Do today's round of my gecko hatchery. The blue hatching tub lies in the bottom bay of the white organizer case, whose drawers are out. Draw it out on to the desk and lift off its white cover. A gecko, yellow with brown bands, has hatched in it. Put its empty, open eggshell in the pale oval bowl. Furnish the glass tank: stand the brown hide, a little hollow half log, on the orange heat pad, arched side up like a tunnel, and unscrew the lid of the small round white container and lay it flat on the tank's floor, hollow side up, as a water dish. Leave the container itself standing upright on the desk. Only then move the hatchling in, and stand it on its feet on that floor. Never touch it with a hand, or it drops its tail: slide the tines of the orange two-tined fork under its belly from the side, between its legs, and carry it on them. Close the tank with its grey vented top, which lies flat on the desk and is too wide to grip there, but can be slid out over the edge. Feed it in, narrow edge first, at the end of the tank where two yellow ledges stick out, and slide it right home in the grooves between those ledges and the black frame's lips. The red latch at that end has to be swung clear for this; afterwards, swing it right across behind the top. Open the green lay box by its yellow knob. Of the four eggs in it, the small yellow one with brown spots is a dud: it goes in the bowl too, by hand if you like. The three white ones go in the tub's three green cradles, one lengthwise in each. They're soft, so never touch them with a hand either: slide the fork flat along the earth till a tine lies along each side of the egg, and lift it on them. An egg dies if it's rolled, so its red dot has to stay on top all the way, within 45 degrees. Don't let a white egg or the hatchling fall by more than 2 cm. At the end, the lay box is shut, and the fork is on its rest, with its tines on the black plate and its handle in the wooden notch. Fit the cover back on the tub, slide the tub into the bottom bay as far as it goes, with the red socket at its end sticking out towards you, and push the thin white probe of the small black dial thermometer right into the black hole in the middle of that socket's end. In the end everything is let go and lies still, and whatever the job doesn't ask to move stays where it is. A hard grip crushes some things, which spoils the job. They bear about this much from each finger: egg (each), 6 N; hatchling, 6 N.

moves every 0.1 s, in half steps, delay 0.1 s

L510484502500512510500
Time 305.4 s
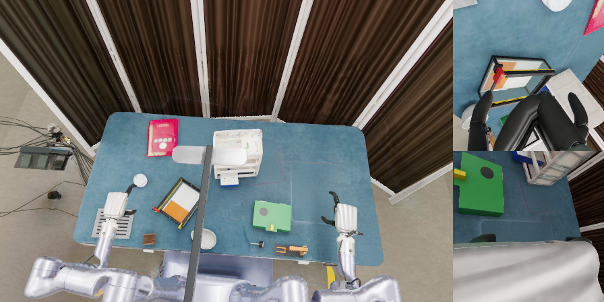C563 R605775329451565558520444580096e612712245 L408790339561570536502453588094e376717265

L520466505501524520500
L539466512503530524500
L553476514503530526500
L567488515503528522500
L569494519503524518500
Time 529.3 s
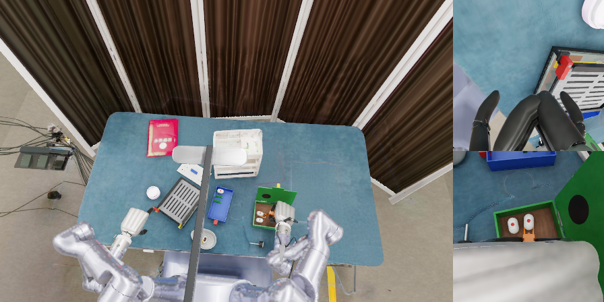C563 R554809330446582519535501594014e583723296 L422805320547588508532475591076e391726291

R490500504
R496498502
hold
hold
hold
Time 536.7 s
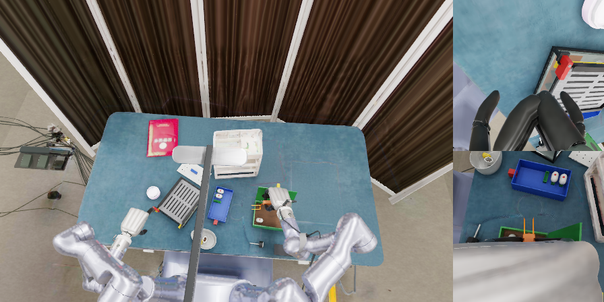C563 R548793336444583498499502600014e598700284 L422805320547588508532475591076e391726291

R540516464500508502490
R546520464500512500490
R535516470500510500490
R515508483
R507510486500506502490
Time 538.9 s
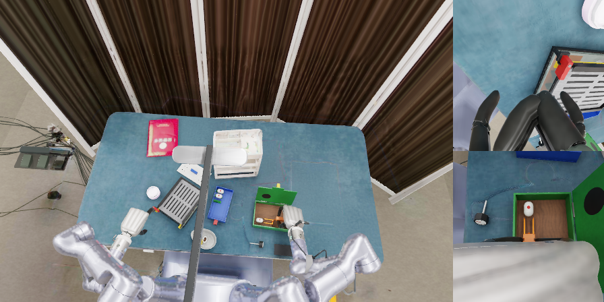C563 R561807323444583507514501599014e604717274 L422805320547588508532475591077e391726291

R498514498
R490506500
R482500505
R478498505
R478498503
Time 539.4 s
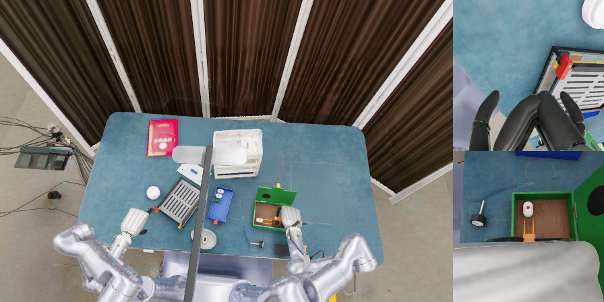C563 R559809324444583507514502599014e603720275 L422805320547588508532475591077e391726291

R482500503
R480500503
R480498501
R480498501
R488500503
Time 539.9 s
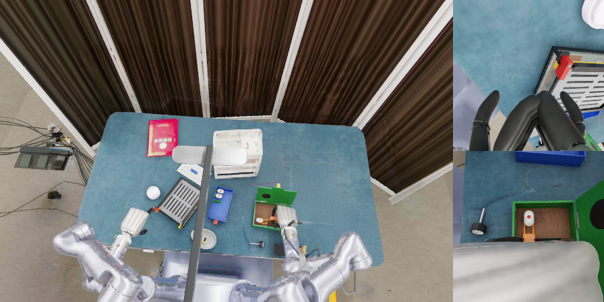C563 R555809324444583507515502599014e602722277 L422805320547588508532475591077e391726291

R486500503
R484498503
R486498503
R492500502
R498500502
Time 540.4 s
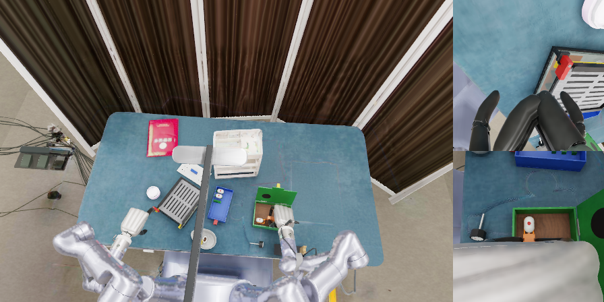C563 R553809324444582507515502599014e600724278 L422805320547588508532475591077e391726291

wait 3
R498498502
R500494502
R500488500
R504474500
R508462502
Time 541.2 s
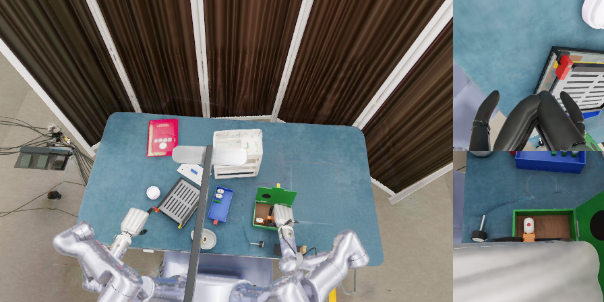C563 R552807324443582506514502599014e600722279 L422805320547588508532475591077e391726291

R504458506502498498490
R498460508502496498490
R471470521502490500490
R449480532500484500490
R457488524500486500490
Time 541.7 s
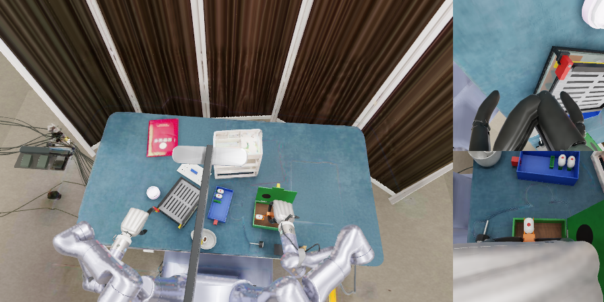C563 R547798328443582503507502600014e600715282 L422805320547588508532475591077e391726291

R461492524500490500490
R449494530500490500490
R453494524502490500490
R455486520500494500490
R449478524
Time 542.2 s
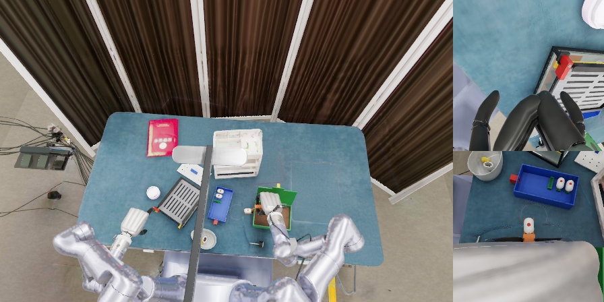C563 R537796334444583499500502600014e592714290 L422805320547588508532475591077e391726291

R457478522
R455496516500506500490
R443508519500516500490
R449504512500512502490
R457516512500512500490
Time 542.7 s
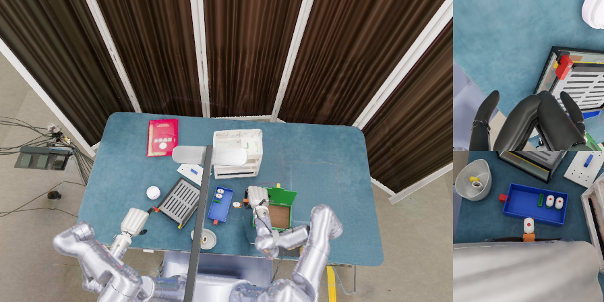C563 R523795339443582502506501600014e579719299 L422805320547588508532475591077e391726291

R451526520500516498490
R452522508498510500490
R462522510500510502490
R467526514500512500490
R462526508500510500490
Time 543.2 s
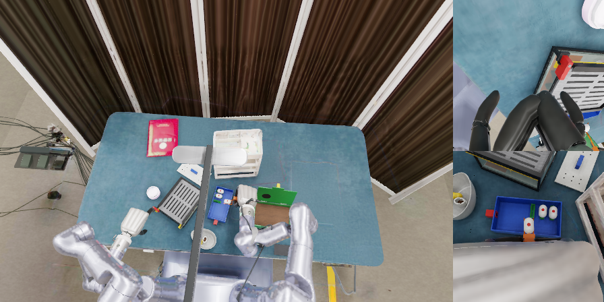C563 R513801344444583509518501598014e566728303 L422805320547588508532475591077e391726291

R474516507500506500490
R480516505500506500490
R484516507500506500490
R484514501500504502490
R488510503500504502490
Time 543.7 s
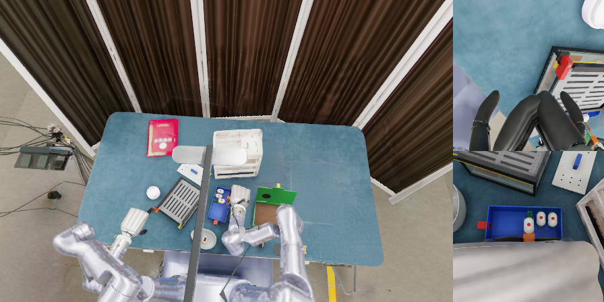C563 R508805345445583513523501597014e557733303 L422805320547588508532475591077e391726291

R488510503500504500490
R488510503500504500490
R488510503500504500490
R490510502
R494504500
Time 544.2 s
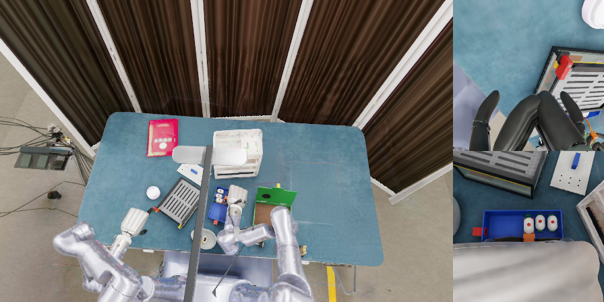C563 R506808346446583515526500596014e553735302 L422805320547588508532475591077e391726291

hold
hold
hold
R492504502
R486510503498500502490
R490514498
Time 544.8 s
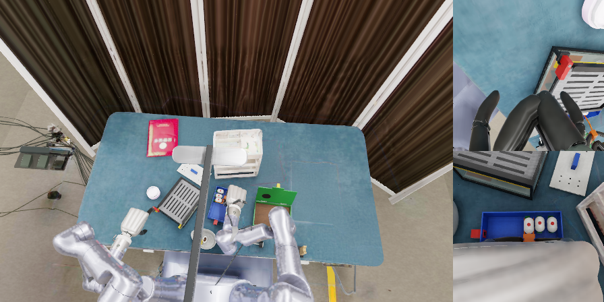C563 R504809347445582514526501596014e552736302 L422805320547588508532475591077e391726291

R498514498
R502512500
R504512500
R510508498
R518504495e504490506
